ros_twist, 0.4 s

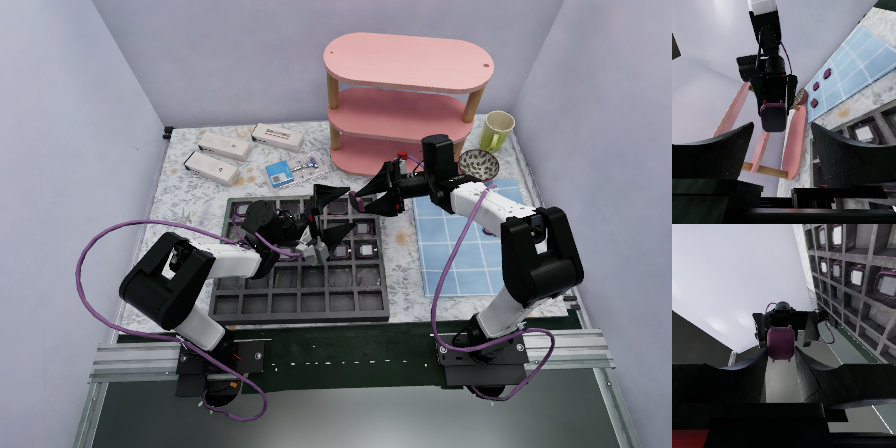R 283 -39 232, 3 98 -22, -40 -19 -90, 40. L 269 -7 219, 10 -99 11, -43 -14 -89, 90. Camera -197 9 938, 51 1 -86, -2 -100 -3

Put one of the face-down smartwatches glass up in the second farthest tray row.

right_twist: {linear: {x: 0.000, y: 0.000, z: 0.000}, angular: {x: 0.00, y: 0.00, z: 0.00}}
right_gripper: {position: 0.029}
left_twist: {linear: {x: -0.001, y: 0.000, z: 0.001}, angular: {x: -0.01, y: 0.00, z: 0.00}}
left_gripper: {position: 0.091}
